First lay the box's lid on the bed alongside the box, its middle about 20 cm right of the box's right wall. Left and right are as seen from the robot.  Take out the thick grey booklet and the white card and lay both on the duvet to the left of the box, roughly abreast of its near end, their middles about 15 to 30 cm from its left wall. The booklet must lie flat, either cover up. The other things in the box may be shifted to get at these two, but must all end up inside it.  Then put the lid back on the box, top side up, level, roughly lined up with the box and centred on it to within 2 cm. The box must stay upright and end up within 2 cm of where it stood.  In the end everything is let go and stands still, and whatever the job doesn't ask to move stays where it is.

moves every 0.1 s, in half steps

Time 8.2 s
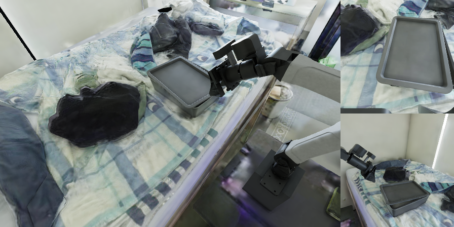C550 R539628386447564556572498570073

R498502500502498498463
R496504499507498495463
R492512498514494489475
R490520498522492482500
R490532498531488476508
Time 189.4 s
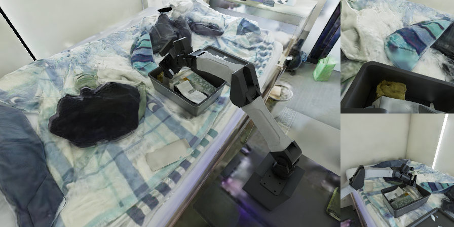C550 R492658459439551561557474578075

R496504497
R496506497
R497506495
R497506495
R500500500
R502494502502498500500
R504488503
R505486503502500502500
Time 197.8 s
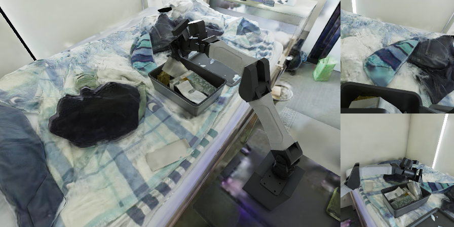C550 R503636470438535571567476570075

R505512485493500493500
R505512485493500493500
R507516485494500491500
R511520486492500490500
R515522485490502490500
R520524483490502488500
R522524480488502487500
R527524475487502485500
R530522471485502483500
R533522468483502482500
R535522466481500482500
R538520465482500480500
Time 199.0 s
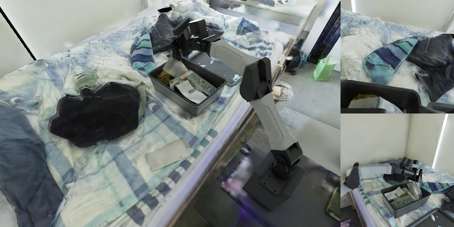C550 R504636469439537570567476570075

R533520468483500482500
R531520469485500483500
R528520473487500483500
R527520475487500485500
R527520477487500485500
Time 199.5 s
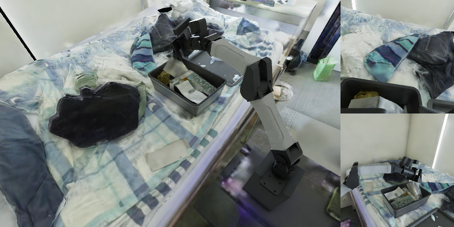C550 R505635468440539570567477571075

R525520476489500486500
R525520478489500486500
R525520478489500486500
R525520478489500486500
R525520478489500486500
R525520478489500486500
R525520478489500486500
R525520478489500486500
R525520478489500486500
R525520478489500486500
R525520478489500486500
R526520481491500486500
R525520485491502486500
R527520487490502488500
R529520487490502488500
R530518492492502488500
R532518492492502488500
R534518494492504488500
R533518496492504488500
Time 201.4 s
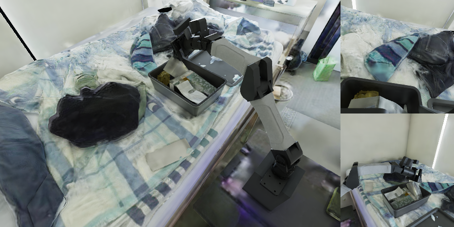C550 R505635468439539569567477571075

R533518496492504488500
R533518496492504488500
R533518496492504488500
R533518496492504488500
R533518496492504488500
R533518496492504488500
R533518496492504488500
R533518496492504488500
R533518496492504488500
R533518496492504488500
R531518496492504488500
R531518496492504488500
R533518496492504488500
R534536494489504486500
R536554491485504481500
R541568488480504478500
R544584484476504475500
R549584479475504473500
R554586474471504470500
R562586467470504467500
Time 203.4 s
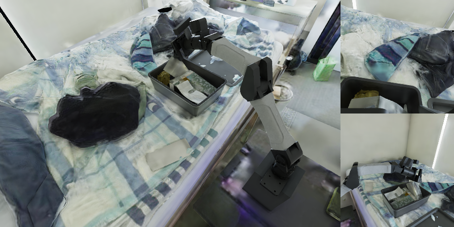C550 R506635468439540569566478571075

R567584462468504467500
R569584459466504465500
R574582454464504464500
R568564456470504467500
R561544461475504473500
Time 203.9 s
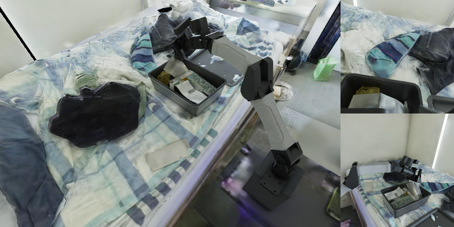C550 R507636466440543568566478572075

R549526469482504480500
R539510477489504486500
R537510479491504486500
R537510479491504486500
R536510481491504486500
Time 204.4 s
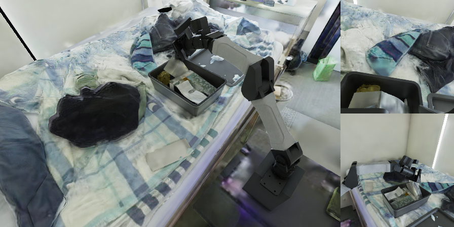C550 R508636466441544567565478572075

R536510481491504486500
R536510481491504486500
R536510481491504486500
R536510481491504486500
R536510481491504486500
R536510481491504486500
R536510481491504486500
R536510481491504486500
R536510481491504486500
R536510481491504486500
R500500500500500500500
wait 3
R506504501
R509508504
R513508505498502498500
R515508507
R515508507
R515508507
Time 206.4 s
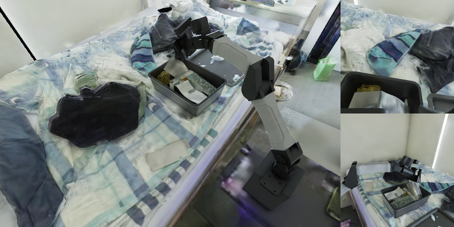C550 R508636466440543567565478573075

R515508507
R515508507
R517508507
R517508507
R517508507
R517508507
R517508507498504498500
R517508507498504498500
R517508507499504496500
R517508507499504496500
R517508507499504496500
R517508507499504496500
R517508505499504496500
R517508505499504496500
R517508505499504496500
R517508505499504496500
R517508505499504496500
R522512511499506496500
R528516514497508495500
R535516517497508495500
R538516522497510495500
R542518525499510494500
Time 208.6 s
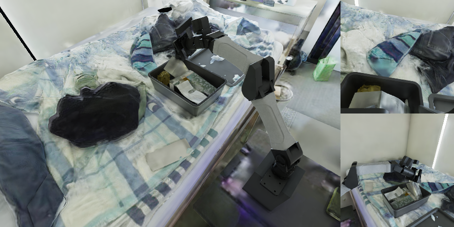C550 R508636466439543567565480573075

R544516525499510494500
R542518523500510492500
R537522518498510491500
R527526507496508489500
R516528499494504489500
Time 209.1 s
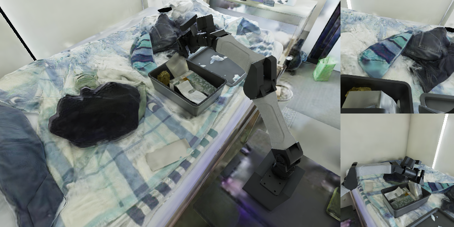C550 R513634471442540571569479569075

R508528491494502489500
R499530485494500491500
R486528479493496493500
R481526474493494493500
R478524469491494492500
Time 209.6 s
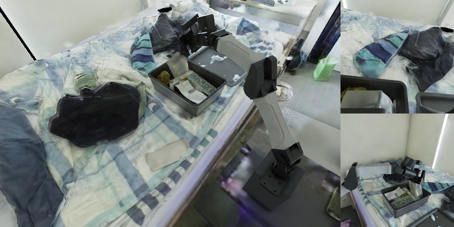C550 R515634473444540572570478567075

R474522468491494492500
R476522469491492492500
R476522469491492492500
R474522468493492495500
R473522470493492495500
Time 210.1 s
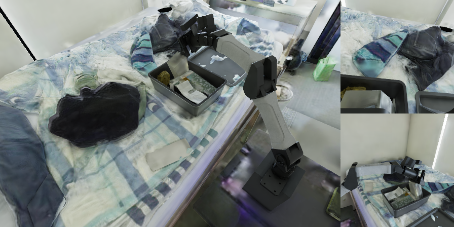C550 R515634473445540573571477567075

R473522470493492495500
R476522469491492494500
R476522469491490494500
R476522469491490496500
R474522468491490496500
R476522469491490496500
R476522469491490496500
R476522469491492496500
R476522469491492496500
R500500500500500500500
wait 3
R504504501
R507506504498502500500
R516508511
R522510514498504500500
R529512520498506500500
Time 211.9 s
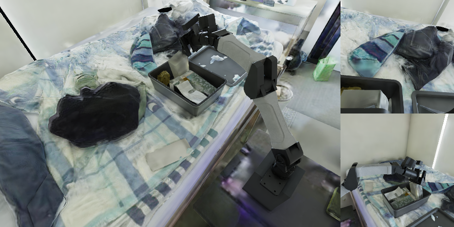C550 R519634475448540575573475564075

R523514517
R504514509500500502500
R482506498499494506500
R458492488502488509500
R454496487500486508500
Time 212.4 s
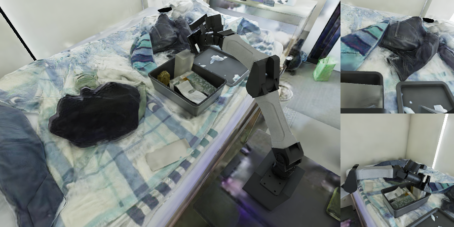C550 R530637481456542579578473557074

R459498490500486508500
R463498493502488511500
R459498490500486508500
R465502493500488508500
R469504494498488508500
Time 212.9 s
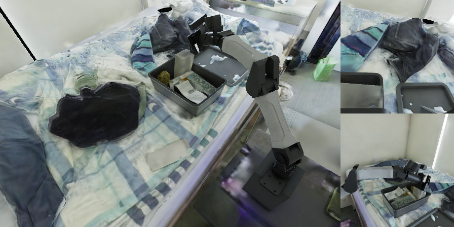C550 R529637482456541580578473557074

R469502492498488508500
R469502492498488508500
R467502489498488508500
R467502489498488508500
R466502487498488508500
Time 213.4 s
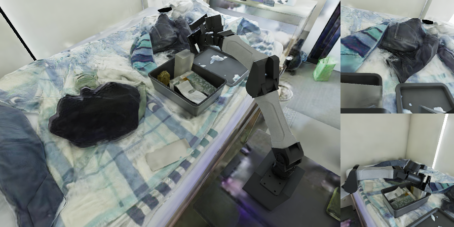C550 R529637482455540580578473557074

R465502489498488508500
R468502487499490506500
R474502489497492505500
R480502490497494504500
R489502494
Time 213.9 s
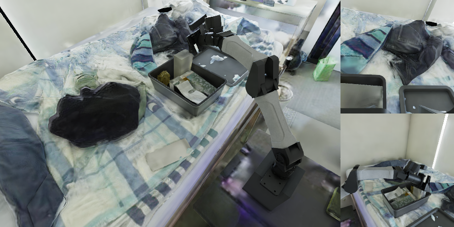C550 R527637482452539578576475559074

R493500496
R493502496
R493500496
R495500495
R495500495
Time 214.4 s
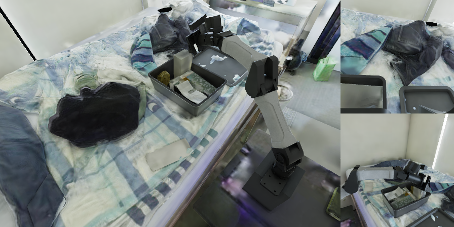C550 R527637482452539578577475559074

R495500493
R495500493
R495500495
R495500495
R495500495
R495500495
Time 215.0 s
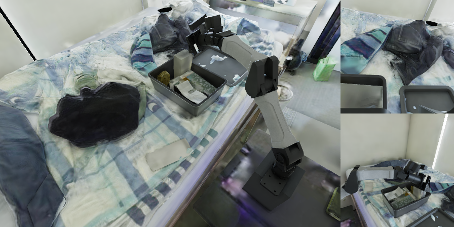C550 R527637482452540578576475560074

R495500497
R496500497
R496500497
R496500497
R496500497
R496500497
R496500497
R496500497
R496500497
R499518494494500499500
R502536490489500496500
R505554487483500493500
R507568483480500490500
R511574478478500487500
R515580474474500487500
R520582469471500484500
R526582462469502484500
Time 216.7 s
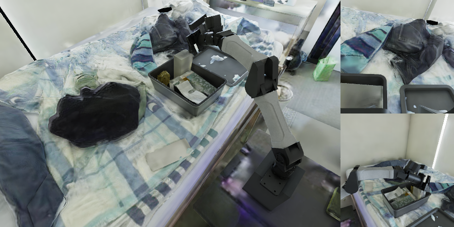C550 R527637481452541578576476560073

R531584457465500481500
R536586452463500478500
R541586447462500478500
R544588443460500476500
R546590444460500476500
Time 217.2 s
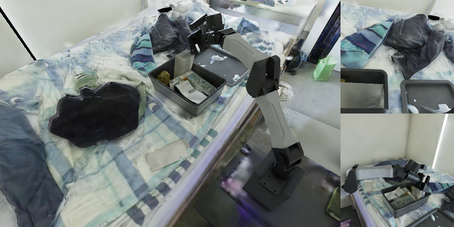C550 R529638479453545576576477561073

R551590441458500475500
R555590440456500473500
R558590436456500473500
R557588440458500473500
R556586444460502476500
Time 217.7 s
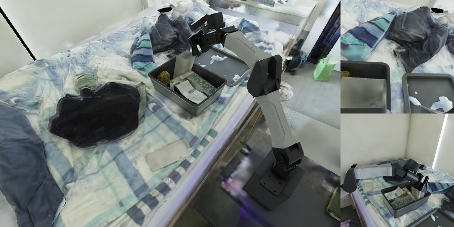C550 R532642472455557569574480564073

R553582449464502477500
R537522489490504490500
R516422534526504505500
R502354564547504518500
R495344575553506519500
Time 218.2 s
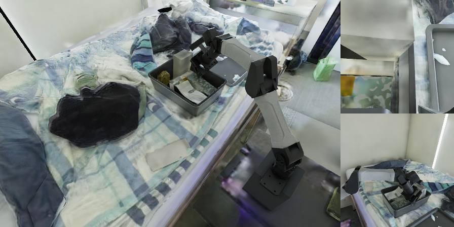C550 R538664458464581546571491570073

R497344575553506519500
R497344577555506519500
R497346579555506519500
R497346579555506519500
R497346579555506519500
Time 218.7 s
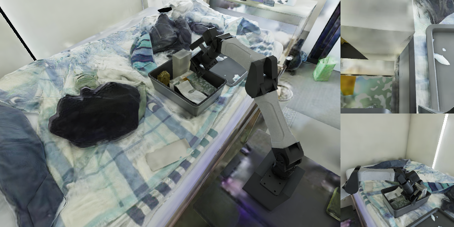C550 R538663458464581547570491570073

R495350576553506519500
R494360572551506518500
R493358558547506518500
R494372540542504516500
R486394518530502514500
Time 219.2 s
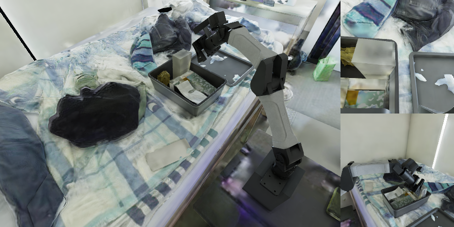C550 R538639463459566563573482566073

R478412500522502511500
R477454502513502507500
R480486508509502506500
R482506511
R486514511
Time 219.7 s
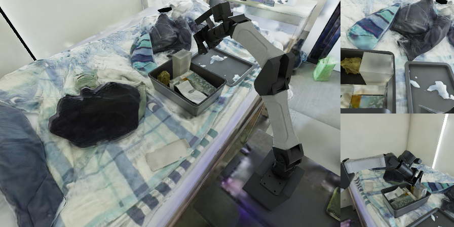C550 R537629462457560568573479565073

R485514513
R485512513
R486510511
R488504510
R490500508
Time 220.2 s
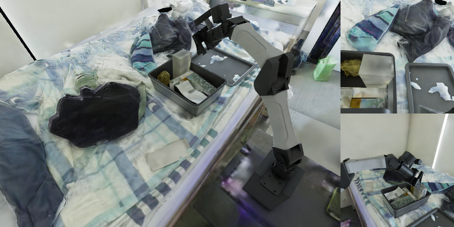C550 R536630463457558569574479564073

R497504505
R502508502
R502510500
R502510498
R502506498
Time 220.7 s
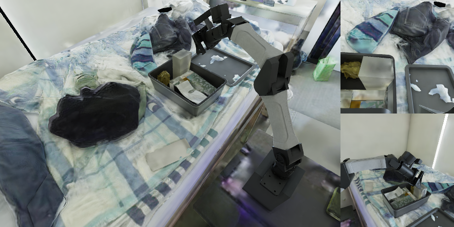C550 R535630464456557569574479564073

R502506500
R502504500
R502504500
R502504500
R500504500
hold
R500504500
hold
R496504497500504500500
R489508494502508502500
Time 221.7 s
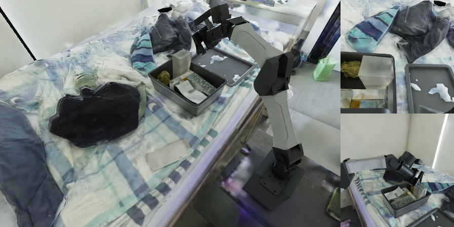C550 R535631464457558569575479563073

R477514483507518507500
R463512472511526514500
R450490466522536521500
R442456476535544529500
R442442484542550533500
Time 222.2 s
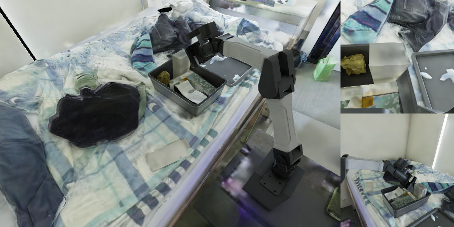C550 R528643455468558574584481551073

R447444489544554535500
R456456495542554533500
R462466497540556532500
R467472504541554529500
R469474510544554527500
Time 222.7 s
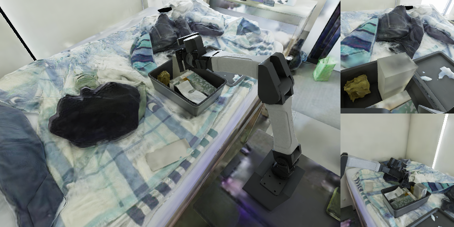C550 R516641451485537591596485522073

R468488516542554525500
R470514517538554522500
R471530515535552517500
R471522515535552517500
R471500515539550520500
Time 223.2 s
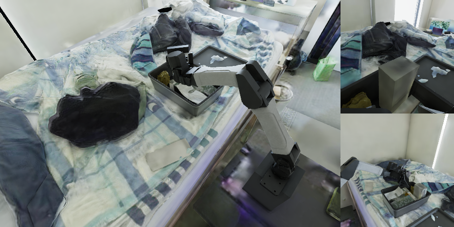C550 R507647453510517598599489492073

R473486515542548523500
R483484523539542520500
R494490531533536517500
R505496538526526511500
R513498539521518506500
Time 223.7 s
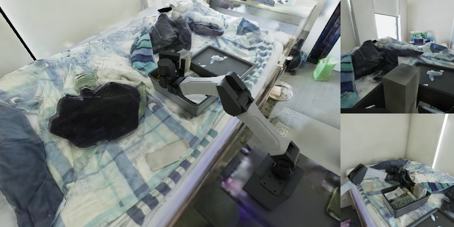C550 R501647458528499596596502472073

R517498538516514503500
R517494530512510502500
R513496525510506502500
R508498520508504502500
R504504521508504502500
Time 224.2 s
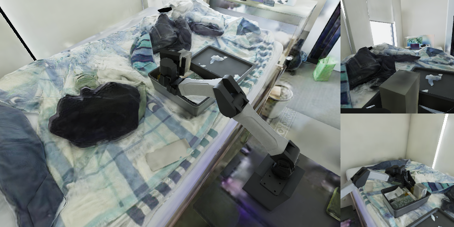C550 R503646463533493594594506467073

R504510521506504499500
R508514522506504499500
R510516522504504499500
R509512518
R507508514
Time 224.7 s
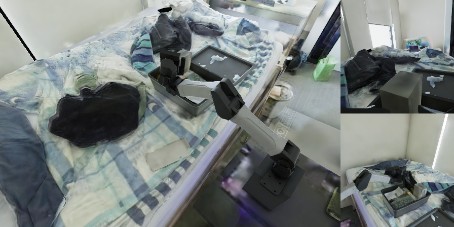C550 R503647467535491593594508466073

R507506507
R505506505
R505508505
R505508505
R505508505
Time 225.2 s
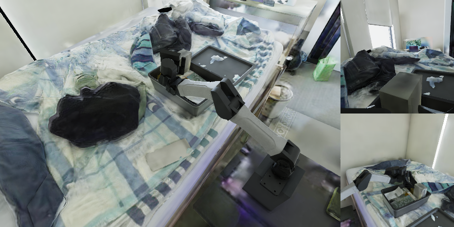C550 R504647467535491593594508466073

R504508503
R502504502
hold
R498496500
R500496498
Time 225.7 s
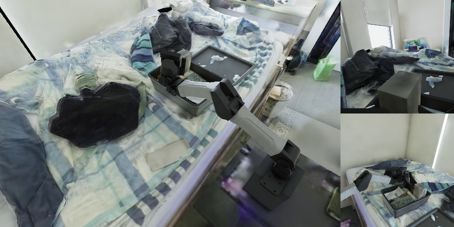C550 R504648467536490593593508465073

hold
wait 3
R500500502
R499500506
R500500510
R499500516
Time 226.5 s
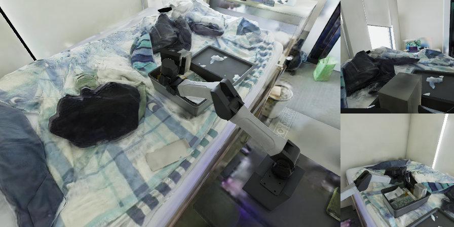C550 R504646468536490593593509465073

R500506518
R502512521497502495500
R506518520497500495500
R509518518497500495500
R513516517495500495500
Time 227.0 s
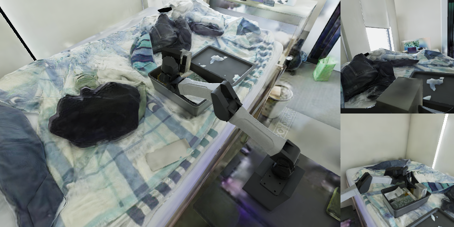C550 R506645471538489592592511463073

R513516519495500495500
R513516519497498495500
R514514521
R515514519496500497500
R515516517
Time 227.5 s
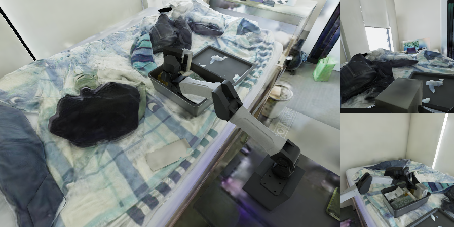C550 R507645473538489592592510463073

R514516511498504500500
R515516505
R518514500499508504500
R524514493501514506500
R527502489504518511500
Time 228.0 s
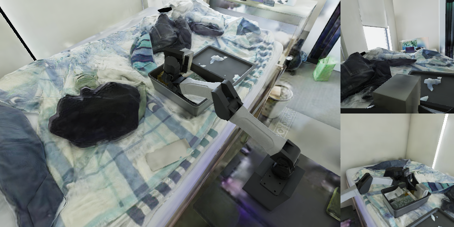C550 R509647473540490591592511461073

R530496483507520516500
R533500480511522525500
R535502478513524529500
R532494484509520524500
R533488486511518525500
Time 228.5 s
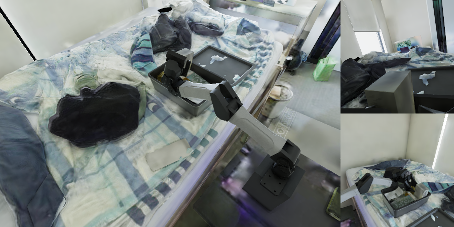C550 R511650470547489587587522456073

R535486487513518525500
R535484487513518525500
R537488487515518527500
R535496487513516527500
R535504487511514525500
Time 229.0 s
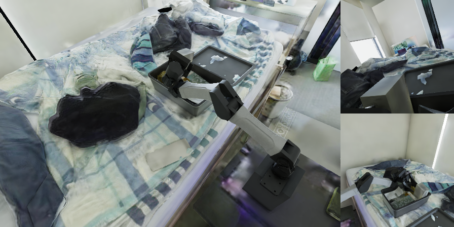C550 R513647468553489584581537454073

R528510491509512518500
R525512495506510513500
R521516498502508509500
R518522500499508504500
R516524501496506501500
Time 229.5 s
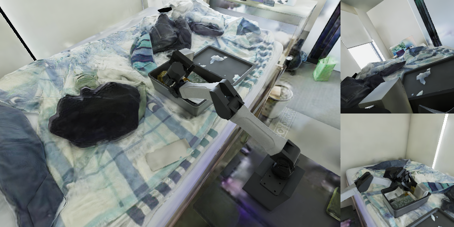C550 R515645467557489582576545453073

R516524501496506499500
R514524503494504499500
R512524502495504497500
R511524504495504497500
R511522504495504495500
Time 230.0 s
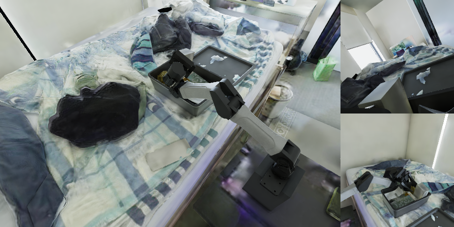C550 R515645466557489582575547453073

R509520504495504495500
R509520504495504495500
R509520504495504497500
R509520504495504497500
R509520504495504497500
R509520504495504497500
R509518504495504497500
R509518504496504497500
R509518504496504497500
R507516504
R508516502497502495500
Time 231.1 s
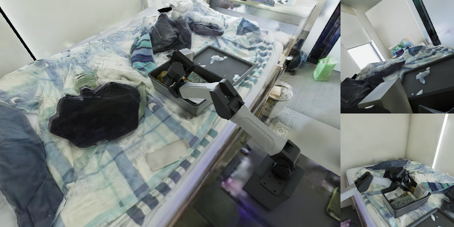C550 R515645466557490581575547453073

R508516502497502495500
R508516502
R508516502
R506516501
R505516503
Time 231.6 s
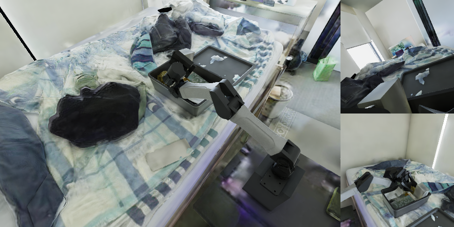C550 R515645466558489581575545452074

R505516503
R505516503
R504516503
R502516502
R500514500
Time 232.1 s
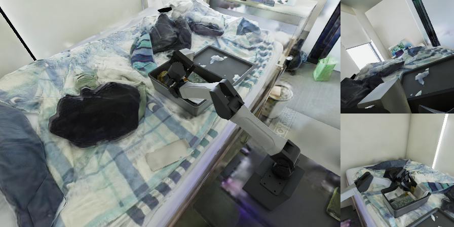C550 R516645466558490581575546452074

R495512497496498497500
R491512494497498495500
R487510491495498495500
R482508490495496493500
R476508487493496493500
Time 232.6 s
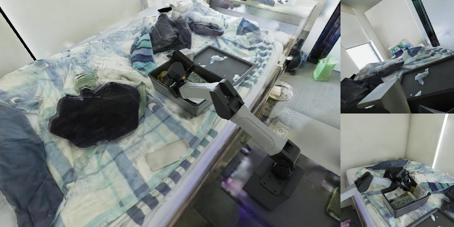C550 R516645466558490581575545452074

R473506484492494490500
R465506483491492486500
R459506482487488481500
R453506479486486479500
R445506477484484476500
